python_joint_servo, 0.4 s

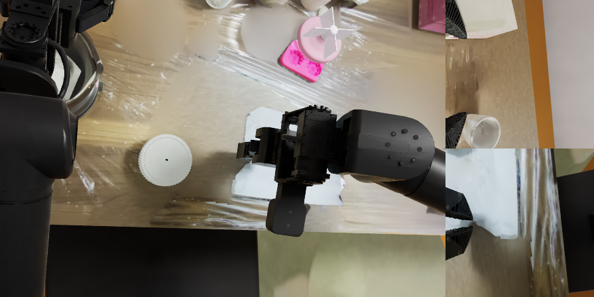R joints -17 -38 66 -109 67 -16 78, 210 -93 18, 1 0 -100, 17 99 0, 9. L joints 12 10 1 -126 7 55 -7, 477 225 166, 79 -14 -59, -17 -99 1, 95. Camera 154 202 851, 8 -28 -96, -3 -96 28
right.servo_j([-0.293, -0.657, 1.147, -1.894, 1.177, -0.282, 1.354])
right.gripper.move(0.009)
left.servo_j([0.206, 0.178, 0.019, -2.196, 0.117, 0.962, -0.114])
left.gripper.move(0.095)

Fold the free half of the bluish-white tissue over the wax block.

right.servo_j([-0.240, -0.834, 1.084, -2.002, 1.138, -0.318, 1.090])
right.gripper.move(0.000)
